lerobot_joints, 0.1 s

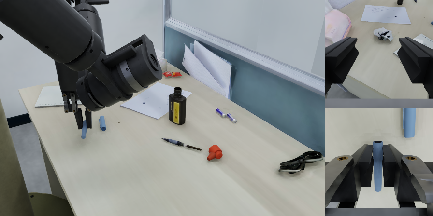R joints -49 97 31 -94 35 118 5, 259 -75 45, 1 1 -100, 92 -40 0, 11. L joints -93 -80 70 -115 -70 96 56, 423 316 127, 38 -79 -49, -89 -45 4, 50. Camera 64 -815 511, 44 75 -50, 86 -51 0
{"right_j1.pos": -49.0, "right_j2.pos": 97.4, "right_j3.pos": 31.2, "right_j4.pos": -93.8, "right_j5.pos": 35.1, "right_j6.pos": 117.6, "right_j7.pos": 5.1, "right_grip.pos": 14, "left_j1.pos": -92.8, "left_j2.pos": -79.8, "left_j3.pos": 70.2, "left_j4.pos": -114.6, "left_j5.pos": -69.5, "left_j6.pos": 96.5, "left_j7.pos": 55.6, "left_grip.pos": 65}

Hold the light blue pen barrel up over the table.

{"right_j1.pos": -48.2, "right_j2.pos": 96.7, "right_j3.pos": 37.9, "right_j4.pos": -93.3, "right_j5.pos": 33.8, "right_j6.pos": 118.1, "right_j7.pos": 12.9, "right_grip.pos": 0, "left_j1.pos": -91.1, "left_j2.pos": -87.9, "left_j3.pos": 72.8, "left_j4.pos": -116.8, "left_j5.pos": -64.4, "left_j6.pos": 93.1, "left_j7.pos": 44.9, "left_grip.pos": 28}
